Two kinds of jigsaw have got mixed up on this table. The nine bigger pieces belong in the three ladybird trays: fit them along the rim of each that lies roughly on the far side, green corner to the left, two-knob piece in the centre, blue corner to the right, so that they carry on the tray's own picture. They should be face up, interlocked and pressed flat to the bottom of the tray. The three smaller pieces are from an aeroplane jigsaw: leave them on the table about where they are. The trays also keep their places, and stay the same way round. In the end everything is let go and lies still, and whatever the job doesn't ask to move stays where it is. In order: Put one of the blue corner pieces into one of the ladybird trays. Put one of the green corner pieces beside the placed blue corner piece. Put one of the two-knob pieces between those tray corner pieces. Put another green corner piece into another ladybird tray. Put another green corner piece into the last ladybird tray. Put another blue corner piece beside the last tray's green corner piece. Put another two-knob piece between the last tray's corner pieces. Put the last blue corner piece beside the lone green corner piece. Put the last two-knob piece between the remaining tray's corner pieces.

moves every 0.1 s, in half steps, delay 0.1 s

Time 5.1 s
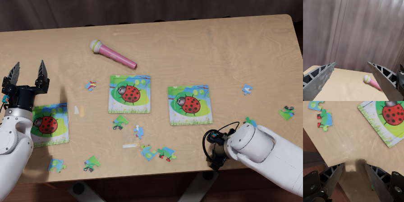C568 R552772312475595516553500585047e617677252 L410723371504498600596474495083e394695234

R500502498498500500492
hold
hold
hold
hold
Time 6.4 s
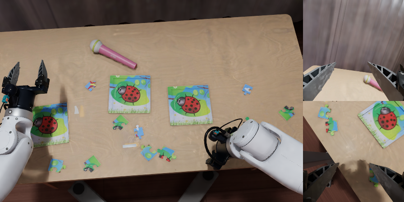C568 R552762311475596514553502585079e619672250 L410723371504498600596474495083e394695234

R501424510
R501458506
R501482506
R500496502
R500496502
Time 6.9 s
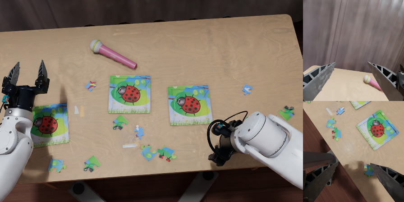C568 R552750312475596516553500585082e620667248 L410723371504498600596474495083e394695234

R500496504
R500496502
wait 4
R512510505500500500468
R525520509500500500468
R549542511500502500480
R565560515
R575568514
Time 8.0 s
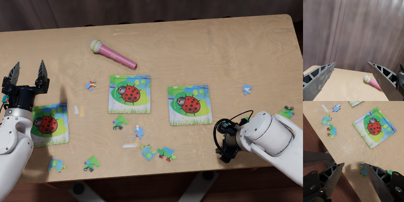C568 R558755315474595517553499585051e620667247 L410723371504498600596474495083e394695234

R575568514496504498500
R555552510
R538538506
R516518502
R506510497
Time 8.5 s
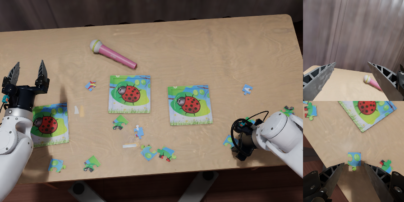C568 R572767319476596517554499584050e620668248 L410723371504498600596474495083e394695234

R498504496
R498504496
R500504496
R500504498
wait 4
R500508498
R500514498
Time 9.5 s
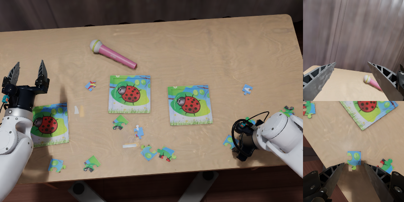C568 R572768318475596516554500584050e620669248 L410723371504498600596474495083e394695234

R500516498
R500510500
R500508500
R500510502
R500510500
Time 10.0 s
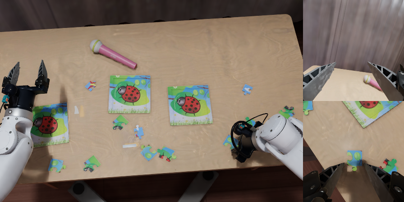C568 R572771318475596516554500584050e620670248 L410723371504498600596474495083e394695234

R500508500
R500506500
hold
hold
hold
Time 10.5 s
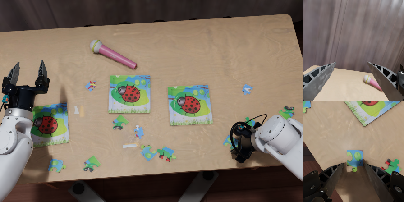C568 R572772318475596516554500584050e619671249 L410723371504498600596474495083e394695234

R500502502500500500485
R500502502500500500485
R500502498500500502492
hold
hold
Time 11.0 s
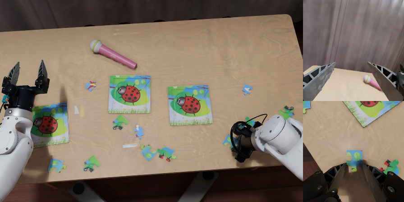C568 R572772319475595516554500584039e619671249 L410723371504498600596474495083e394695234

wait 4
R500502498500500500507
R500482500
R498462502500502498500
R487452525500512498500
R475452544502520498500
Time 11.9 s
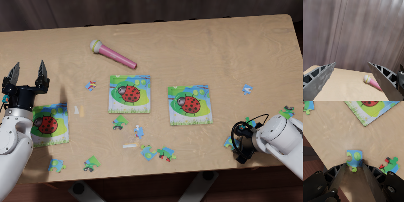C568 R572769317477596515557501582039e619670248 L410723371504498600596474495083e394695234

R461464560502526498500
R453474567500530496500
R448480569500530498500
R447482567500530500500
R455486564500528498500
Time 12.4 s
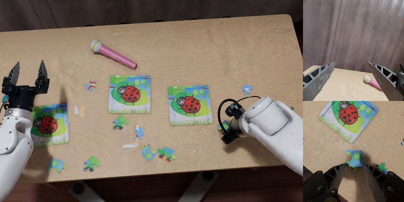C568 R564764329485598516577502564039e615677256 L410723371504498600596474495083e394695234

R466478573503524494500
R462482572500526496500
R458488572500530496500
R450496573498532498500
R446502573496534500500
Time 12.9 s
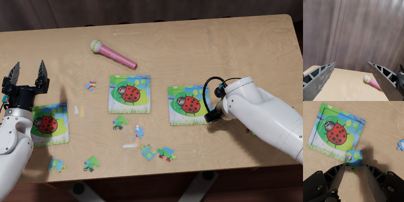C568 R557764342494599515592500539039e605677273 L410723371504498600596474495083e394695234

R443508578496538500500e421500578
R441512582496540500500e409494581
R454504572498530496500
R460502556500522498500
R475498529500512500500
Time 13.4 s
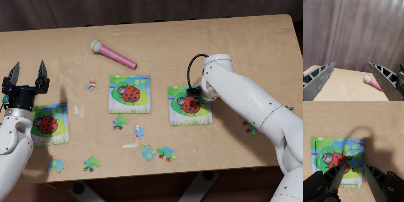C568 R546769358500600510600499508039e588679288 L410723371504498600596474495083e394695234

R486492515
R493490509
R495490510
R495490510
R495490510
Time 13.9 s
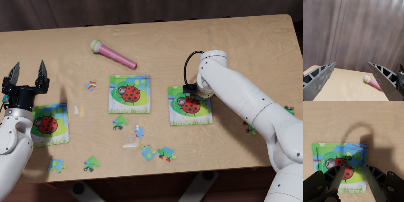C568 R545769360500600509600499505039e584680291 L410723371504498600596474495083e394695234

R495494506
R498498502
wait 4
R502502500498498500500
R502506500496498500500
R500508500
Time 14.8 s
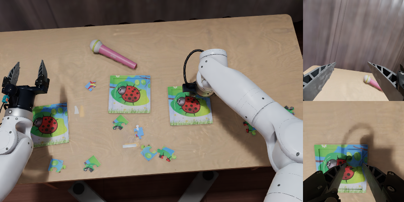C568 R544769361500600509600500505039e584680291 L410723371504498600596474495083e394695234

R498510500
R500508498e497488506
R502506496e500488504
R504498500
hold
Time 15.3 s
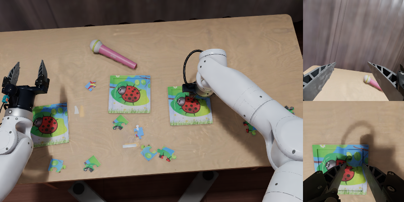C568 R544770361500600509600500505039e582679292 L410723371504498600596474495083e394695234

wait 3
R502502500
R502504498
R504504500
R504504502
R506504503e497486506
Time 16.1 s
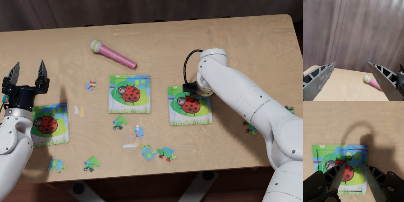C568 R545770361500600509600500505039e582678292 L410723371504498600596474495083e394695234

R504504502e495482508
R503498506
R501498506
hold
hold
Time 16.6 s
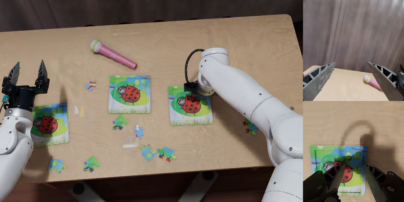C568 R546771362500600508600500505039e581676293 L410723371504498600596474495083e394695234

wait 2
R498496500496500502500
R496492498492500501500
R496490500492502499500
R494492499490502499500
R496496500490500499500e472486515
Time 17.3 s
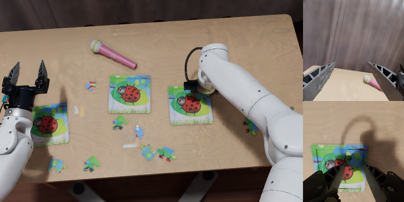C568 R545769361500600502600500505039e579676294 L410723371504498600596474495083e394695234

R496498502492500499500e474484513
R500494504
R498496502
hold
hold
